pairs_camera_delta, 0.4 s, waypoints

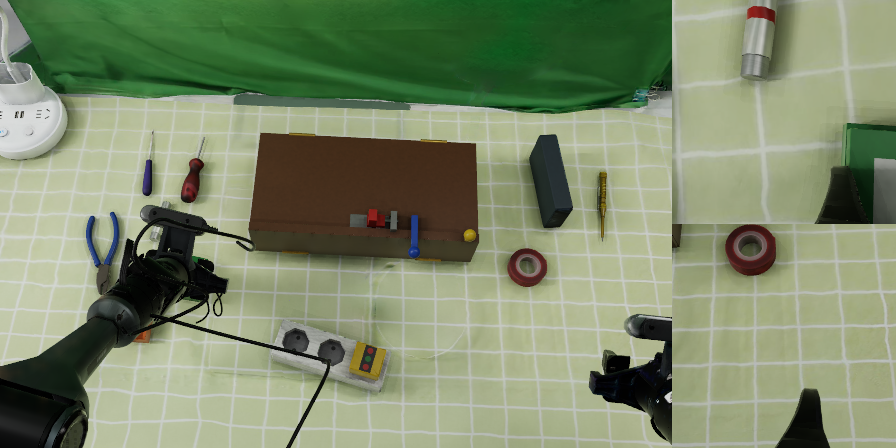R 354 163 861, 4 -18 98, 100 5 -3, 55. L -220 68 1059, -2 -2 100, 98 20 2, 42. Camera 1027, 0 -42 -91

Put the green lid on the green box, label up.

R: position x=+0 y=+0 z=+0 rotation rx=+0.0 ry=+0.0 rz=+0.0 grip=+1 | L: position x=+5 y=-5 z=+3 rotation rx=-0.1 ry=+0.0 rz=+0.0 grip=-7
